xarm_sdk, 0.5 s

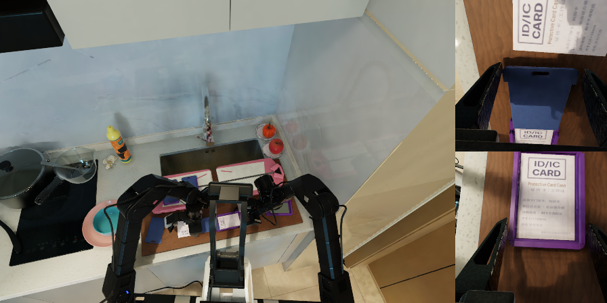R 298 -43 31, -18 73 -66, 97 24 1, 66. L 253 134 41, -2 10 -99, 97 25 0, 67. Camera -104 2 1071, 57 1 -82, 4 -100 1
right.set_servo_cartesian([297.6, -42.7, 31.0, 179.5, -48.6, 104.4])
right.set_gripper_position(609)
left.set_servo_cartesian([253.2, 134.4, 41.0, 179.9, -5.7, 104.5])
left.set_gripper_position(611)

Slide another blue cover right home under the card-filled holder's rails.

right.set_servo_cartesian([297.8, -42.4, 31.0, 179.5, -48.6, 104.3])
right.set_gripper_position(479)
left.set_servo_cartesian([261.8, 101.8, 35.3, 179.8, -1.8, 104.3])
left.set_gripper_position(461)
